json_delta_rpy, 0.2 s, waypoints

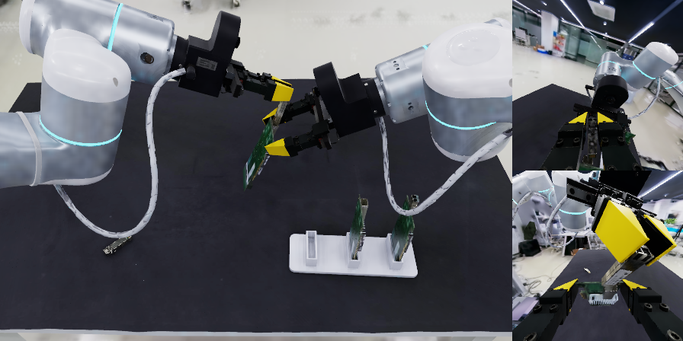R 634 -22 206, -1 92 -38, 100 0 -1, 63. L 659 -39 276, 0 -92 -39, -95 -12 28, 13. Camera 110 12 696, 67 0 -74, -4 -100 -3

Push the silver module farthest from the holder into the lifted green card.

{"right": {"position": {"x": 0.1, "y": 0.3, "z": -1.1}, "grip": 0.54}, "left": {"position": {"x": -0.1, "y": -1.1, "z": 2.3}, "rotation": {"roll": 0.0, "pitch": -0.2, "yaw": -0.1}, "grip": 0.00}}
